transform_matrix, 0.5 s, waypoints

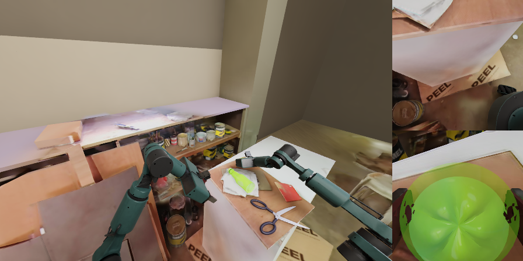R 778 -277 37, 78 11 -62, 14 -99 0, 53. L 515 -44 116, 20 -59 -78, -95 -32 0, 85. Base. Camera 152 -1 555, 89 0 -45, 0 -100 -1
right matrix: 0.613 0.144 0.777 0.778 0.091 -0.990 0.112 -0.277 0.785 0.002 -0.619 0.037; gripper: 0.053
left matrix: 0.248 -0.948 0.199 0.515 -0.741 -0.318 -0.592 -0.044 0.625 -0.001 -0.781 0.116; gripper: 0.085
base: 0.000 0.000 0.000

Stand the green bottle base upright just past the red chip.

right matrix: 0.611 0.145 0.778 0.778 0.091 -0.989 0.113 -0.277 0.786 0.002 -0.618 0.067; gripper: 0.045
left matrix: 0.248 -0.948 0.200 0.515 -0.739 -0.319 -0.593 -0.044 0.626 -0.001 -0.780 0.116; gripper: 0.086
